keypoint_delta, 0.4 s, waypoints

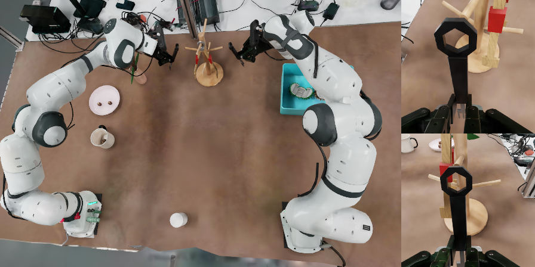R 39 1069 694, -75 66 5, 6 0 100, 18. L -298 1056 696, 45 88 11, 22 1 -98, 17. Camera 1247, -13 95 28, 99 14 0

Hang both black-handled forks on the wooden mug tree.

R500497500498496515496496480 L496502505497501516505501482
